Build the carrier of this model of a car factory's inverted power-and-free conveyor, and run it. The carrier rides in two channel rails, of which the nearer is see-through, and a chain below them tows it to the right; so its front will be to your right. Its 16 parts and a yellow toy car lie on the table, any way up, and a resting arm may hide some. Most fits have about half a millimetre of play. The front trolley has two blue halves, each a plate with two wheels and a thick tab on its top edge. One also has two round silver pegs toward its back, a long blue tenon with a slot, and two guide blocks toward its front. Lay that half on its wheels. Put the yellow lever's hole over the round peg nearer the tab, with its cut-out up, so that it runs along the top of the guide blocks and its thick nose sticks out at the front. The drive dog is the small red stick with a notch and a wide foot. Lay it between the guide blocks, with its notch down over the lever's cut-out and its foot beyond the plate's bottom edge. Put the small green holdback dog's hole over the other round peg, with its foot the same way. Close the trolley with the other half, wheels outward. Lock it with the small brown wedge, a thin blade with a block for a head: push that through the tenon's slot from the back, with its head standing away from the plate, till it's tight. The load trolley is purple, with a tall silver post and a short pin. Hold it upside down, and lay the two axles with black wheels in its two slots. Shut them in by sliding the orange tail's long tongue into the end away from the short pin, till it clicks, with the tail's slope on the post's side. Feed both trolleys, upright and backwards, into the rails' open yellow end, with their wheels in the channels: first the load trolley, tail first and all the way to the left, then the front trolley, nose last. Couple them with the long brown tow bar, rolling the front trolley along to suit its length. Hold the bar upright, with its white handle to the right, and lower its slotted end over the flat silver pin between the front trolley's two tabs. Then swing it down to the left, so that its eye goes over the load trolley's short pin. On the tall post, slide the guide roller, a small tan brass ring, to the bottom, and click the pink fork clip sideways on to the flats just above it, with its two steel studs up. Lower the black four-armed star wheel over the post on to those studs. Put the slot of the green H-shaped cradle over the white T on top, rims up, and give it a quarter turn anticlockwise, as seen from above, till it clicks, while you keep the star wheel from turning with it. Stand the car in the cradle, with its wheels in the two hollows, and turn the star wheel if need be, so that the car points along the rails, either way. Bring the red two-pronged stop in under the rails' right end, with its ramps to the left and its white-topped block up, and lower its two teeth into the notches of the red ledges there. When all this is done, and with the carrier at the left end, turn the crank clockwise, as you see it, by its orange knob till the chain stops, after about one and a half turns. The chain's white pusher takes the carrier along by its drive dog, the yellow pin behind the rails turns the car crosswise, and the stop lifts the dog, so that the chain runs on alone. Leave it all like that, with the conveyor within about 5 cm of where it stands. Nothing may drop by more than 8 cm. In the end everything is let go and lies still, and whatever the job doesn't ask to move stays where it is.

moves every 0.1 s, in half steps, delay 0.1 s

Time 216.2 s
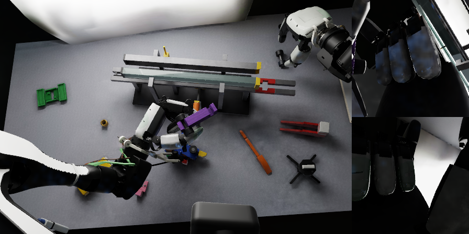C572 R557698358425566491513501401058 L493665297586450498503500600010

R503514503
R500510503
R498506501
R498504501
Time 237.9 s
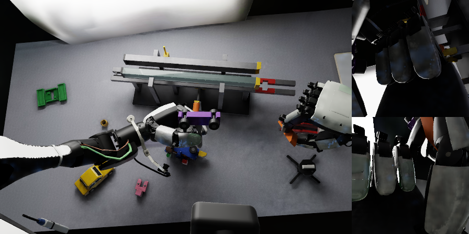C572 R543660288423533446563538432014 L494662290575434491553551568010

R498500501485510510490
R498494504477514516490
R498498501482510512490
R496502498482510512490
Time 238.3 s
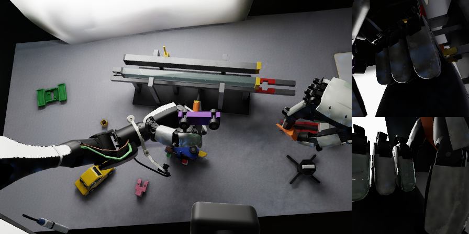C572 R542658289416519450554534423014 L494662290575434491553551568010

R493496501477514519490
R494498499483510514490
R496504495491502505490
R499504496
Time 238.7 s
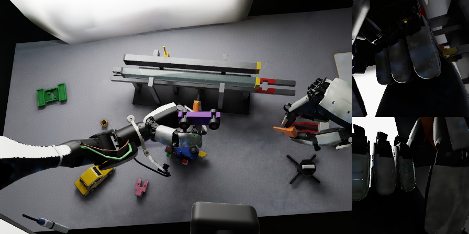C572 R541658289412508453547531417014 L494662290575434491553551568010

hold
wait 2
R497498503488508510490
R495494504478514520490
R494496502475516523490
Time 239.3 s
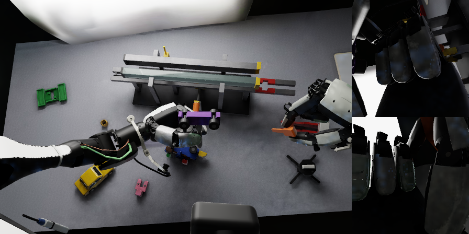C572 R541656290409496459538526411014 L494662290575434491553551568010

R492498499473516524490
R493498501473516524490
R492498499473516524490
R492500499475516526490
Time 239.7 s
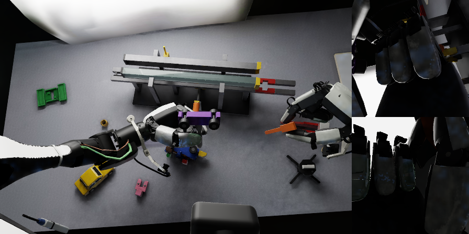C572 R540655291407476471526517405014 L494662290575434491553551568010

R490500500474516529490
R490500500474516529490
R492502499474516529490
R490500498477516529490
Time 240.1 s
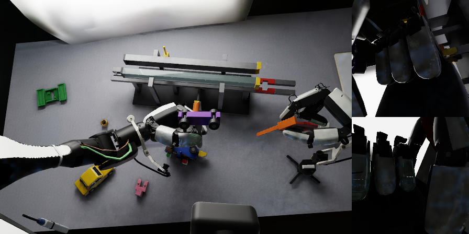C572 R539654292412455488512504401014 L494662290575434491553551568010

R490502498477516529490
R489500499477514532490
R489502499477514532490
R488500502478516530490
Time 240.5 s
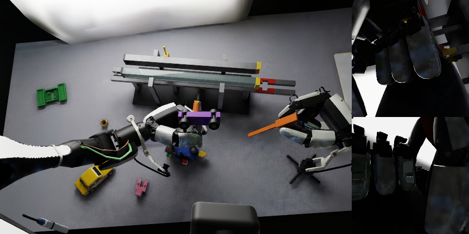C572 R538654293422437505501490401014 L494662290575434491553551568010

R487498500480516532490
R487498500479514535490
R487498500479514535490
R487500500481514534490
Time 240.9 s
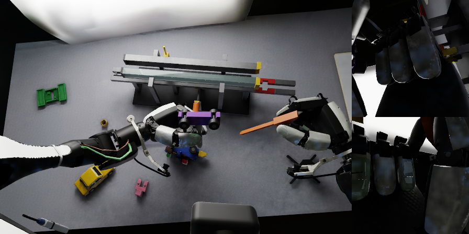C572 R537654294439424523494475403014 L494662290575434491553551568010

R487500500481514534490
R487500500481514536490
R486500499481512536490
R486500499481512536490
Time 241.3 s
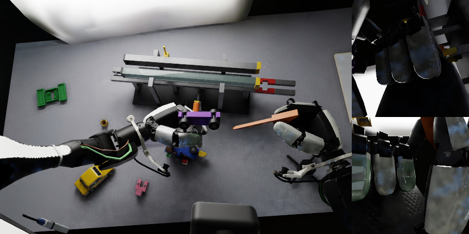C572 R536654294461417539492462408014 L494662290575434491553551568010

R486502501482512535490
R484502500482512535490
R484502500481512536490
R482502500481512536490
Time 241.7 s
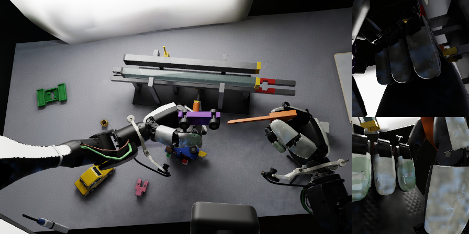C572 R534654295485416552494449415014 L494662290575434491553551568010

R482504500483512537490
R484502500491506523490
R489500499496500511490
R496500498
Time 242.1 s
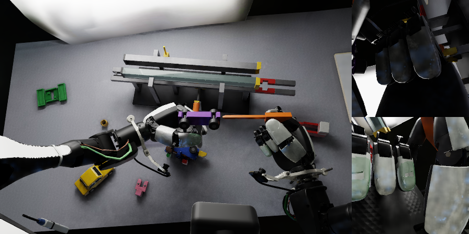C572 R532655295501419559498441419014 L494662290575434491553551568010

hold
hold
R503494500500502500490
R506490501
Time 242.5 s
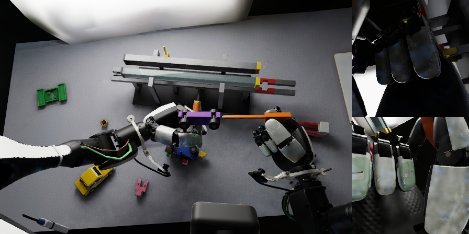C572 R532655295501419559498441419014 L494662290575434491553551568010

R504492499
R503494500
hold
hold
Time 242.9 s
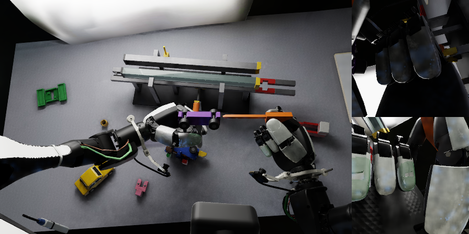C572 R532654295501419559498441419014 L494662290575434491553551568010

hold
R496502498
R492504496
R493502498
R492502499
R490500500
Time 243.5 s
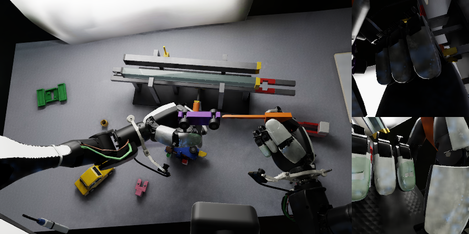C572 R532654295502419559498441419014 L494662290575434491553551568010

R487500500
R487500500
R487500500
R487500500
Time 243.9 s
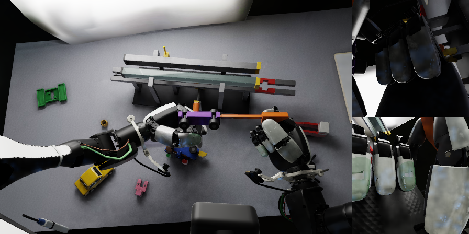C572 R530654295502419559498441419014 L494662290575434491553551568010

R492500499
R494500499
hold
hold
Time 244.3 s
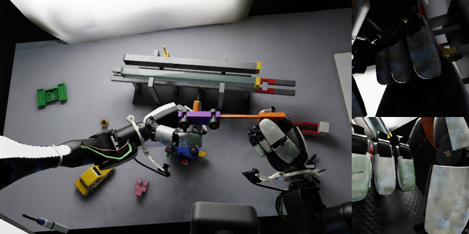C572 R529654295502419559498441419014 L494662291575434491553551568010

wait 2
R494500499
R489500499497500500490
R486500501
R487500500
R487500500
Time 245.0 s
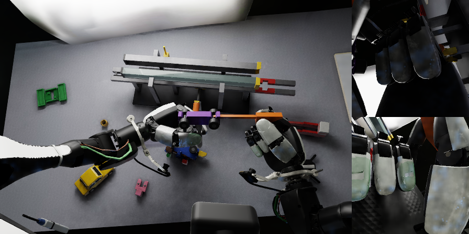C572 R527654295502420560498440420014 L494662291575434491553551568010

R487502500
R484500500
R490500500
R490500500
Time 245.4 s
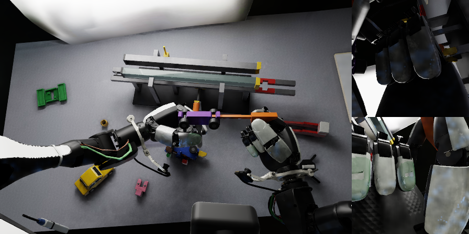C572 R524654295502420560498440420014 L494662291575434491553551568010

R490500500
R487498500
R487498500
R484498500
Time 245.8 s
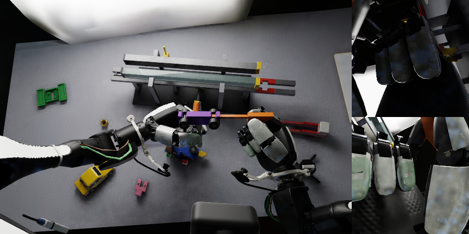C572 R522654295501420560498440420014 L494662291575434491553551568010

R484500500
R490500500
R490500500
R488500502
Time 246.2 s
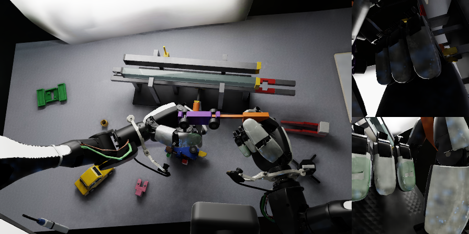C572 R520654295502420560498440420014 L494662291575434491553551568010

R488500502503500500490
R488500502
R487502503
R486500501
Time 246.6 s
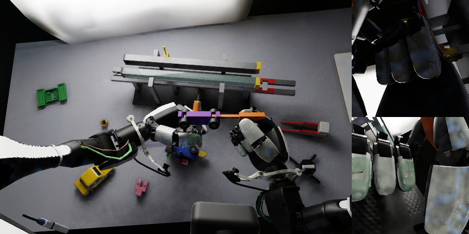C572 R518654296502419559498441419014 L494662291575434491553551568010

R490500500
R490500500
R488500502
R486500501
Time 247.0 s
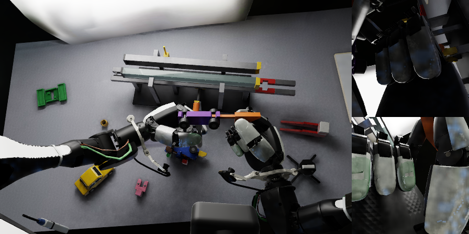C572 R516654296502419559498441419014 L494662291575434491553551568010

R490500500
R490500500
R487500500
R484500500
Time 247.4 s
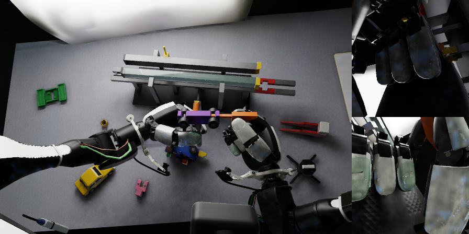C572 R515654296502419559497441419014 L493663291575434491552551568010

R486500499
R483500498
R477500498 L502500496
R475500497 L502500496
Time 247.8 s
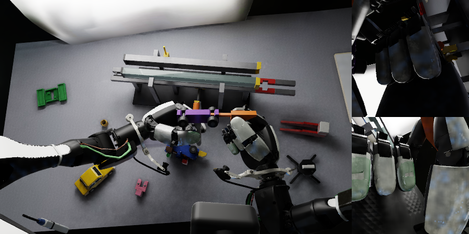C572 R514654297503419558495441419014 L493662292575435492552551569010

R479502496 L502500496
R483502498
R482500500
R479500499
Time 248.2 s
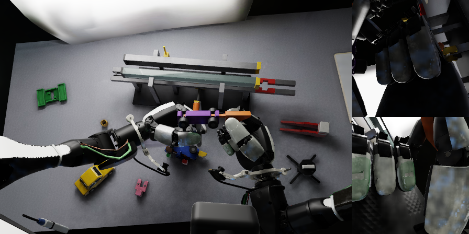C572 R511654296502419559496441419014 L493662291575435491552551568010

R486500499
R485500497
R480500498
R477500498
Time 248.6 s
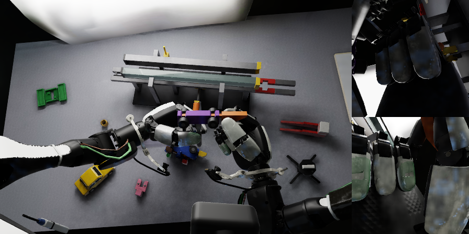C572 R509654296502419559496441419014 L493662291575435491552551568010

R483500498
R489500499
R490500498
R490500498
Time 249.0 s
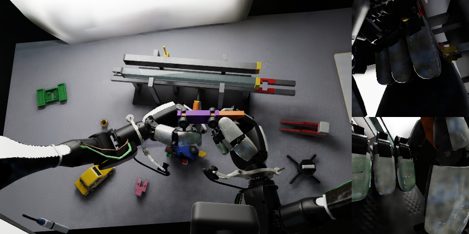C572 R508654297503419559496441419014 L493662291575435492552551569010

R489500496
R490500498
R490500498
R492500496
R493500498
R493500498
R503500497
R514500499502500499490
R514500499502502499520
R511500501500502500520
R510500502500504500515
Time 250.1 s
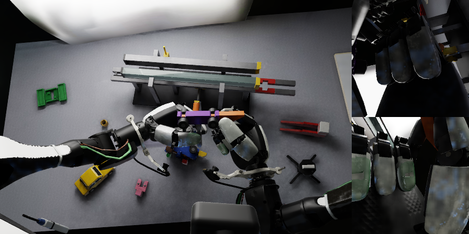C572 R508654296502419558498442419019 L494662290575434490553550568010

R513500503500504500510 L499502506
R513498503502504499507 L499502506
R511498501502504499506 L498502504
R510498502502504499505 L498502504
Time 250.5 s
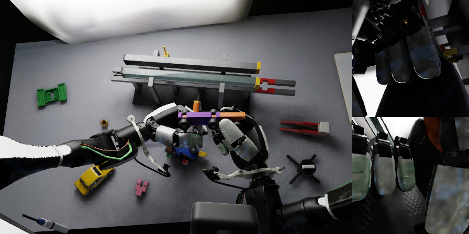C572 R508654296502419558497442419024 L494663290575435491553551568010

R508500504500504500505 L497500503
R518502500498502501505
R526502497
R534502498
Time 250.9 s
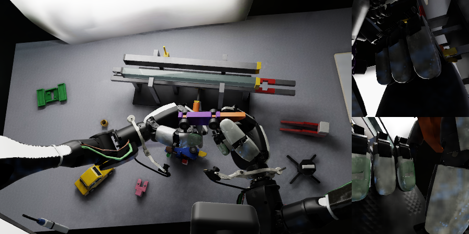C572 R510653296503419558498442419025 L494663290575435491553551568010

R534504501
R531504500
R527502501
R521502501
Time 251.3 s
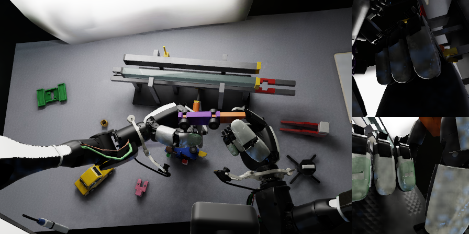C572 R515653296503419558498441419025 L494662290575434491553551568010

R518502500
R517502502
R517502502
R517502502
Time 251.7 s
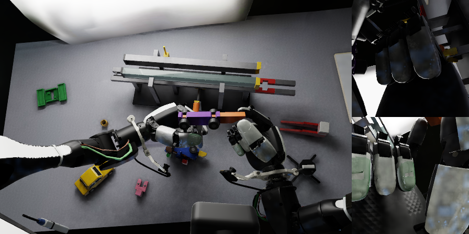C572 R518653296503419558498442419025 L494662290575434491553551568010

R511502501
R506502501
hold
hold
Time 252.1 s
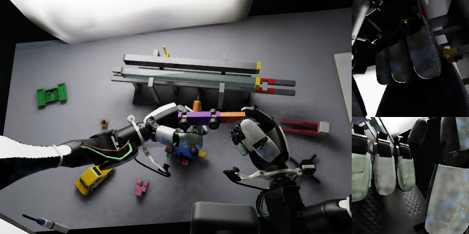C572 R519654296502419558497441419025 L494662290575434491553551568010

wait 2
R506504501507494487500
R507508499513488471500
R513510503517486463500
R517510505519488464500
R515508503521486465500
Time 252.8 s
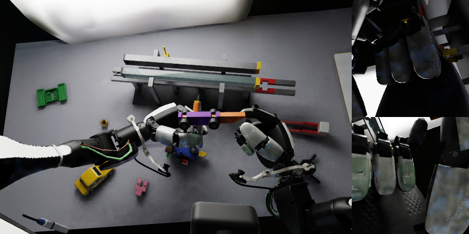C572 R519654295481415549496451413025 L494662290575434491553551568010

R515510503518488465500
R515510503518488465500
R515508503518486465500
R515508503518486465500
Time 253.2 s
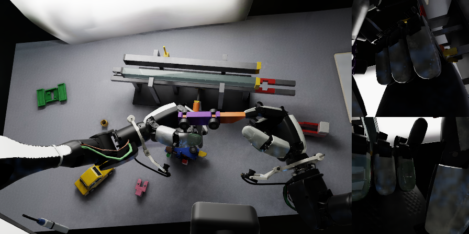C572 R520656294458417535496463407025 L494662290575434491553551568010

R517506505518488465500
R517506505519488466508
R514504504519486466508
R514504504519486466507
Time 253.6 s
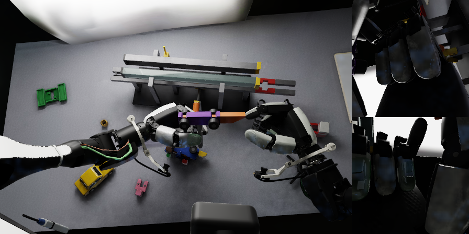C572 R522657293437425520498475403027 L494662290575434491553551568010

R513500507519488466506
R513502507521488465505
R513502507519488466505
R515500506520488468500
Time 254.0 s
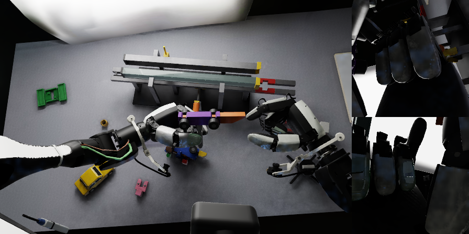C572 R523659293420440505504486401028 L494662290575434491553551568010

R515500506520486468500
R512500506519486466500
R513502507519488466500
R511498504520488468500
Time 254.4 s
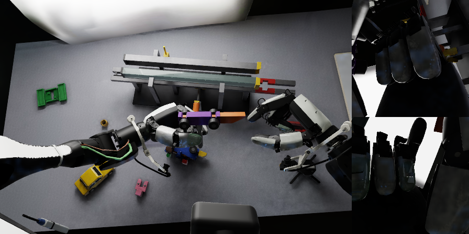C572 R525661292409460489513497401029 L494662290575434491553551568010

R510498502519486469500
R508498504519486469500
R509498505519488469500
R509496505519488469500
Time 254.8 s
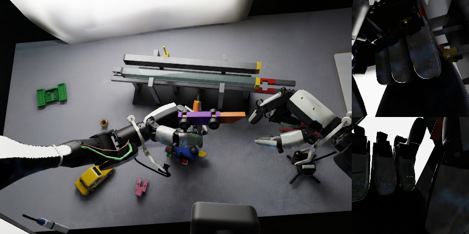C572 R526662291405483475524505403029 L494662290575434491553551568010

R509496505519488469500
R511496507520488468500
R509496505519488469500
R508494506519488469500
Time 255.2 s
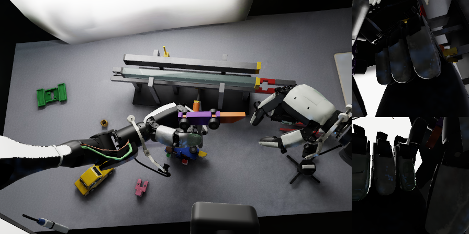C572 R527663291407508465536510407029 L494662290575434491553551568010

R508494506519488469500
R508494506520488471500
R506494508520488471500
R505494506519488472500
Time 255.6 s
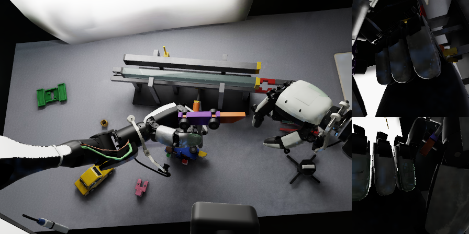C572 R529665290416534457549511413029 L494662290575434491553551568010

R502492506519490472500
R501492504518490475500
R499490506518490478500
R499492506511496488500 L502494490515504503494
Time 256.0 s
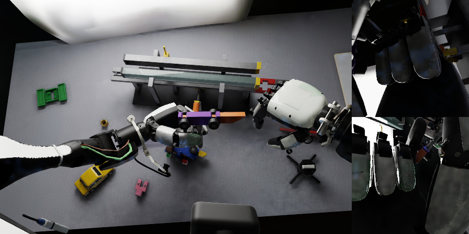C572 R531665290430555455559509420029 L494662290575434491553551568010

R498490507 L506488479530508509494
R500496503 L508484478537508511494
L509482482536508509494
L509488485536508509494
